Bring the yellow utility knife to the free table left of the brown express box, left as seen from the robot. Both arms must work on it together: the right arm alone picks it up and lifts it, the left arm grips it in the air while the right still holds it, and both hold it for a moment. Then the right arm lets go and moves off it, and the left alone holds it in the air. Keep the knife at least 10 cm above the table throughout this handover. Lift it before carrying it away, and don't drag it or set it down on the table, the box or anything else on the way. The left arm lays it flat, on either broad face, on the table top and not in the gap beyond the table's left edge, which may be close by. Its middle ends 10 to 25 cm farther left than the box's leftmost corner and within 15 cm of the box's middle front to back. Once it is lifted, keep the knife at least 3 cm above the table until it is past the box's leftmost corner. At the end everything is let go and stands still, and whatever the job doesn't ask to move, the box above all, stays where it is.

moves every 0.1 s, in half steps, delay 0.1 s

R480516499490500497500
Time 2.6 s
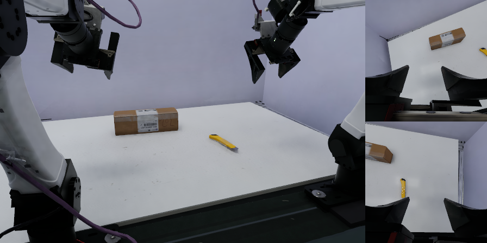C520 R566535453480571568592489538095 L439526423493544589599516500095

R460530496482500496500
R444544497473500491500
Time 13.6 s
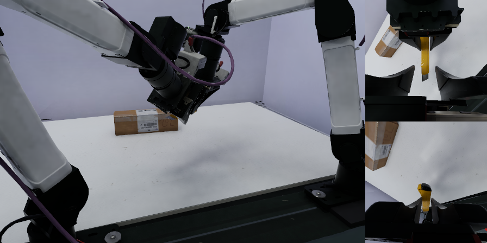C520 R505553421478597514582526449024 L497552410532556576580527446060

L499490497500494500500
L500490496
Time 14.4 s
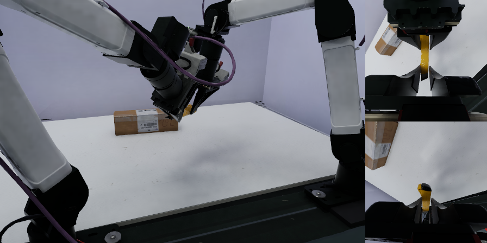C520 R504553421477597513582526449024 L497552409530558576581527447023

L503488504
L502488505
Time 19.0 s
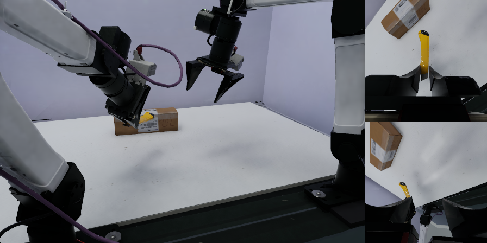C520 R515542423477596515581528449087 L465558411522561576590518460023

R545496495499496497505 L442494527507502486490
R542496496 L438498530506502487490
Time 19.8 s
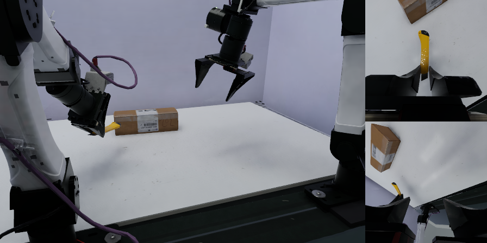C520 R522541424476596515581528449092 L440567414520565574595505470023

R532498494 L428464556518502491490
R530498495 L429466552517502493490
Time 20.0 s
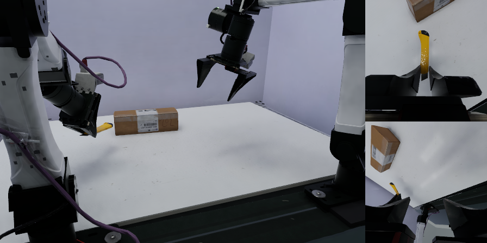C520 R523541424476596515581528449092 L434567416520564574596502473023

R530498495 L429478549517502493490
R530500495 L429486548516504495490
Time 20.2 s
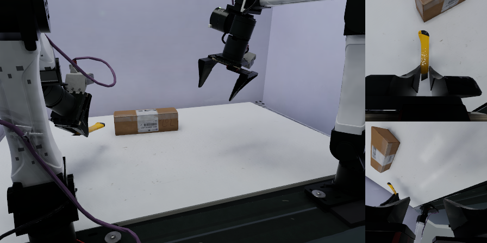C520 R524541424476596515582528449092 L428568418519564575597500475023

R528500494 L432488547516504495490
R523500494 L435500546517506497490
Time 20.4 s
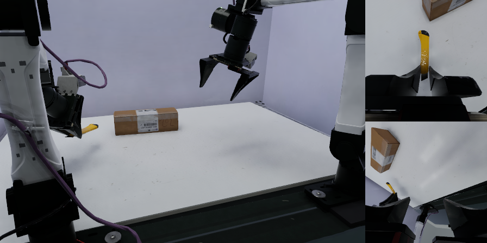C520 R525541424476596515582528449092 L422571419519564574597498477023

R520498492 L439506546520508501490
R520500492 L457498541519510503490
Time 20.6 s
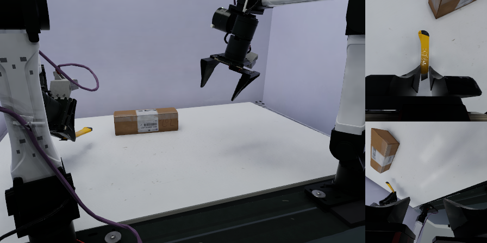C520 R525541424476596515582528450092 L418575421519564574597497478023

R520500492 L464500540519510503490
R519500494 L469496540521510504490
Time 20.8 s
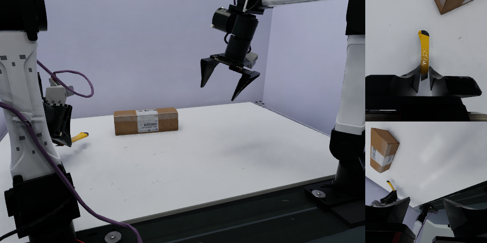C520 R525541424477596514582528450092 L415579421520565574597496477023

R514498494 L473488540522508504490
R509498496 L475494537521508504490
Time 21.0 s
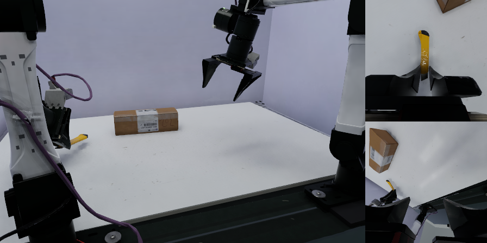C520 R527541424477596514582527450092 L414581422521564574597496476023

R504500497 L480492535519508503490
L485494530517508502490
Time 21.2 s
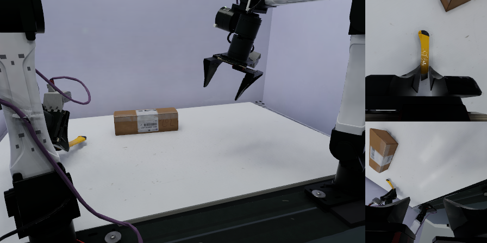C520 R527541424477596514582527450092 L413582423520563575597498476023

L487496527515506501490
L487490527517506502490
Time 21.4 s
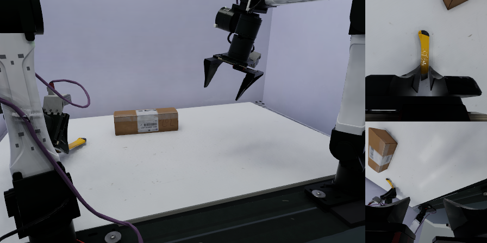C520 R527541423477596514583527450092 L412585423521563575597497475023

L489490526515506501490
L491490522515506501490
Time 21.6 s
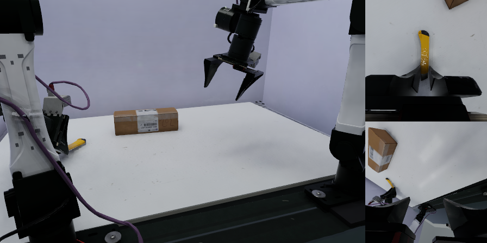C520 R527541423477596514583527450092 L411585424520562576597499475023

L493492519513504500490
L495496515512504499490
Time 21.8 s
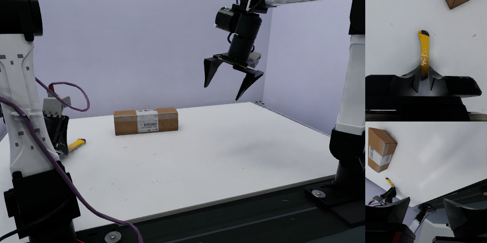C520 R527541423477596514583527450092 L411586425520561576597499475023

L496498513510504498490
L499498511510504498490
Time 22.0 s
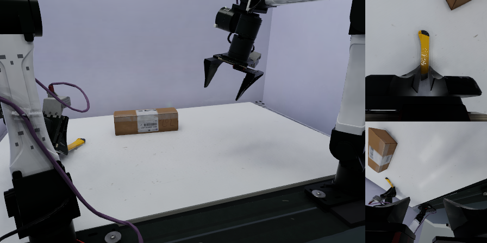C520 R527541423477596514583527450092 L410586425520560577597500475023

L500496509508504497490
L502494505506504496490
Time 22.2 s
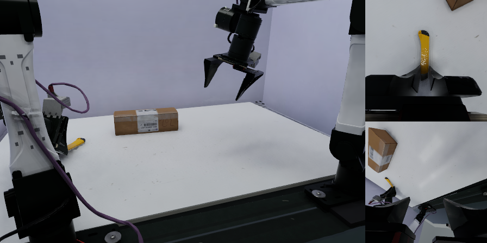C520 R527541423477596514583527450092 L410586426520560578597501475023

L503494504506504496490
L503494504506504496490
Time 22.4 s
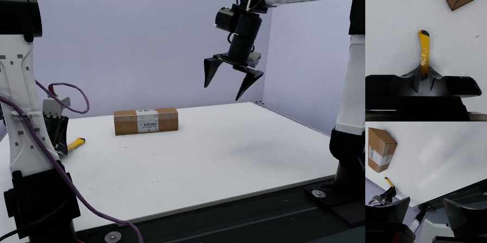C520 R527541423477596514583527450092 L410586426520560578597501475023

L503494504506504496490
L503494504505504498490
L504494504
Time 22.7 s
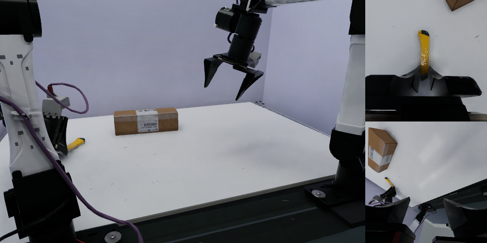C520 R527541423477596514583527450092 L410586426521559578597500474023

L504496504
L503498504
